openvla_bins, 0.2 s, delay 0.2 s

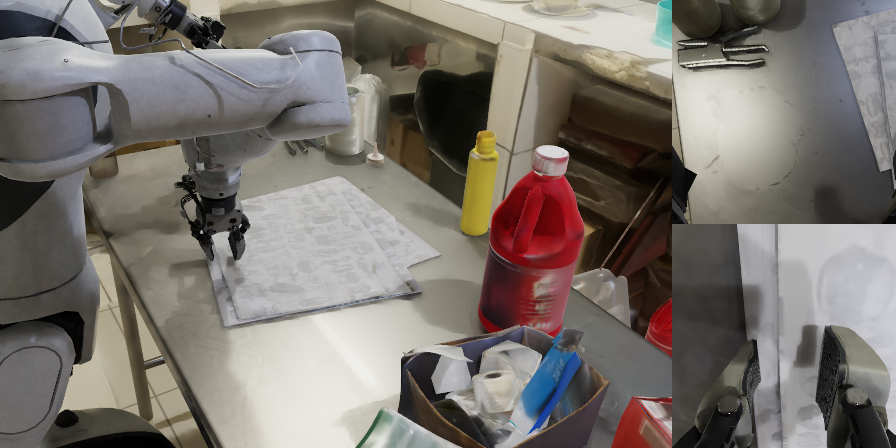R -204 53 1215, -6 77 64, 95 -16 28, 35. L -227 -365 1406, 76 40 51, 28 51 -82, 120. Camera 703, 2 -86 -52

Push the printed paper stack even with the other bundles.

135 116 117 128 139 140 75 130 147 114 137 136 144 238
